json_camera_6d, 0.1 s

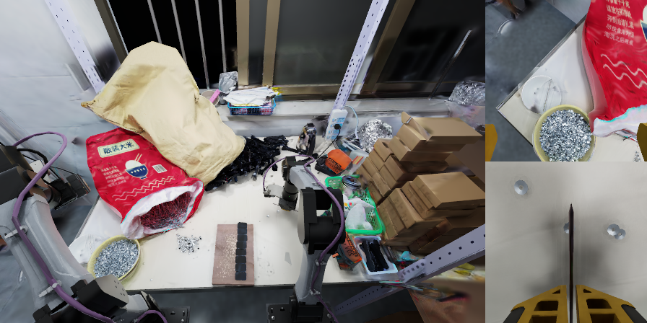R 184 190 874, 1 67 74, 35 -69 63, 2. L -498 104 559, -42 23 88, 72 -50 47, 93. Camera 827, -1 -69 -72
{"right": {"position": [0.184, 0.190, 0.874], "rotation": [-0.936, -0.255, 0.242, 0.351, -0.694, 0.629], "gripper": 0.002}, "left": {"position": [-0.498, 0.104, 0.559], "rotation": [-0.549, -0.834, -0.043, 0.724, -0.502, 0.473], "gripper": 0.093}}

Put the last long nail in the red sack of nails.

{"right": {"position": [0.135, 0.175, 0.837], "rotation": [-0.831, -0.475, 0.288, 0.550, -0.627, 0.553], "gripper": 0.000}, "left": {"position": [-0.498, 0.104, 0.559], "rotation": [-0.550, -0.834, -0.043, 0.725, -0.502, 0.472], "gripper": 0.093}}
